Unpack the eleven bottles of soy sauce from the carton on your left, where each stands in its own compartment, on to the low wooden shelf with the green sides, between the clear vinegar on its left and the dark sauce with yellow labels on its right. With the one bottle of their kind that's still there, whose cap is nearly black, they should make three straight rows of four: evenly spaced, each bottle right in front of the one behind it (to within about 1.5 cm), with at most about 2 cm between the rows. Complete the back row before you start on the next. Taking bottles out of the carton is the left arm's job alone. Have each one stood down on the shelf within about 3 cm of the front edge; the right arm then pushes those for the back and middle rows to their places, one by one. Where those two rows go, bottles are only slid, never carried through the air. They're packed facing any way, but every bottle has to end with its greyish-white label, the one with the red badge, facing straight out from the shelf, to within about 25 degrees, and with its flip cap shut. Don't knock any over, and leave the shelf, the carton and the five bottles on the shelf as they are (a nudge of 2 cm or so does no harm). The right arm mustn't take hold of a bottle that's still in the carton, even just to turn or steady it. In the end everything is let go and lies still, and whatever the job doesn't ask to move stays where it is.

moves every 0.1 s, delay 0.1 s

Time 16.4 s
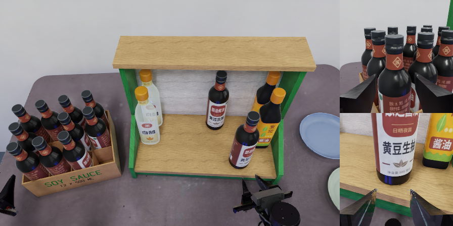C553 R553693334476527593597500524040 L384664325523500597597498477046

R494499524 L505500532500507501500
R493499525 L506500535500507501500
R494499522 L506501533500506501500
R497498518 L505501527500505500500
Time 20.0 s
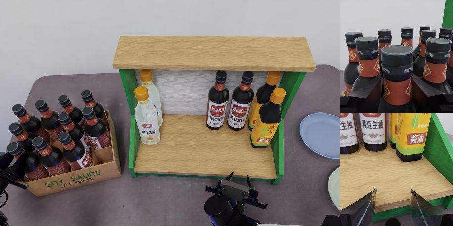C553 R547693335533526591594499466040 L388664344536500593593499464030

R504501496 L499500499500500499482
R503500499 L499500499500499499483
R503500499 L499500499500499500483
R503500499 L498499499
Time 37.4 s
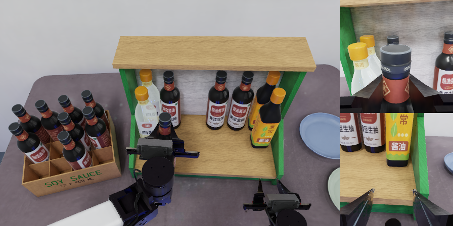C553 R566688329501526597600500499047 L498641350498504600600504502028

L534501513503477496490
L526505510502480496490
L512510505501486498490
L505513503501493499490
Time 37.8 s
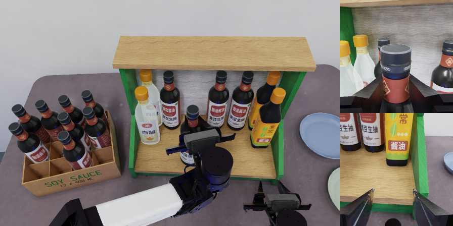C553 R566688329502526596600500498047 L511643355474502596597499526028

L501513501500496500490
L501510500
L501506500
L502505500
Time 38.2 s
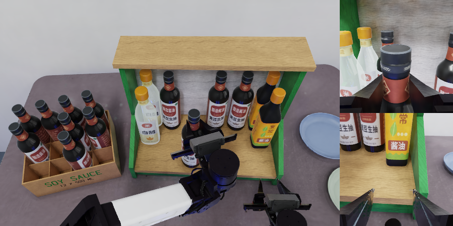C553 R566688329502526596600500498047 L510647355469501595595500531028

L502505500
L502504500
L501503500
L501503500
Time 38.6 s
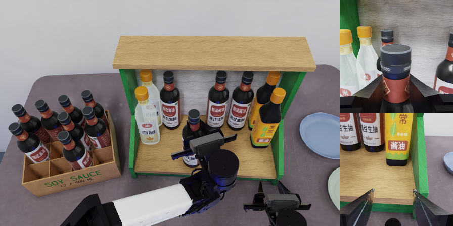C553 R566688329502526596600500498047 L510647355469501595595499531028

L501503500
L501502500
L502501500
hold
hold
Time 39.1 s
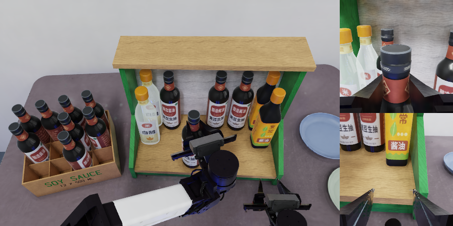C553 R566688329502526596600500498047 L510648355469501595595499531028

hold
hold
hold
L500502499500501500519
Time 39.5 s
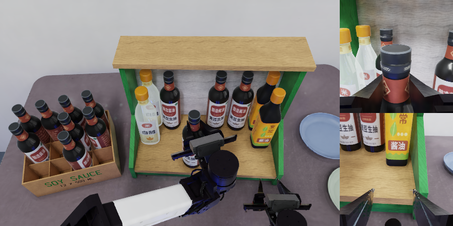C553 R566688329502526596600500498047 L510648355470501595595499530028

L500503499500501500519
L500504499500500501514
L502516499496500507500
L507520485495503510500
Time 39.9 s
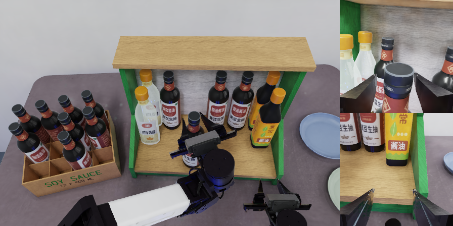C553 R566688329502526596600500498047 L510643355470499596595489529046

L510521471495506511500
L505522456496508510500
L496524449496507510500
R497500500 L471528459496502510500
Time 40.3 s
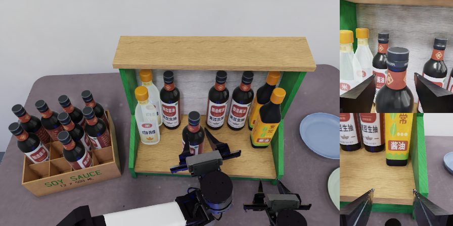C553 R566688329502526596600500498047 L511646339482499598598493518046

R495501501500501500500 L448529471497498509500
R478501503500505500500 L431529482497496508500
R463499505501508501500 L428526486497496507500
R449498506502513502500 L426525493497495507500
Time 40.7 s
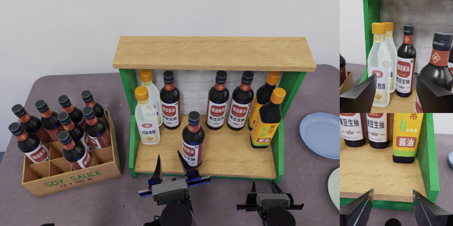C553 R557690330504529596600497497047 L487651330479498598598494521046

R441500507503516502500 L427525497496496508500
R438502506502517502500 L427525501496496508500
R439506505501516501500 L428526502495496508500
R439507504501516501500 L429527504494496508500
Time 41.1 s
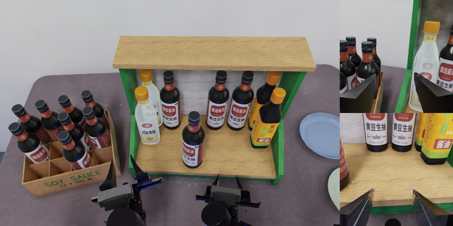C553 R530690334520527594598499480047 L456655331472497596596493527046

R440509503500516500500 L429528505494497508500
R450507502500514499500 L437529506493498508500
R460507501500512498500 L445529506492499506500
R479505499501508497500 L466526505491500505500
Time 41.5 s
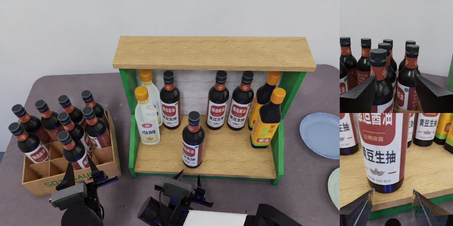C553 R505692338534528590593501464047 L429657333466493594594494534046

R494504497501505497500 L484525503491501504500
R501501499502502498500 L495523502491501503500
L498522501491500503500
L499521500491500503500
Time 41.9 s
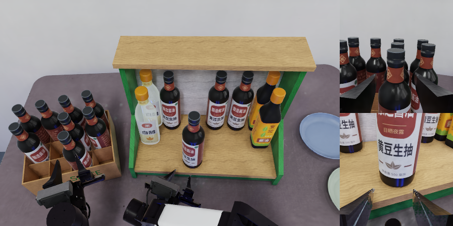C553 R504693337538528588592500461047 L425658334468494594595496532046

L499520500492499503500
R501498499 L499520500492499502500
L499520500492499502500
L499515500494499502500
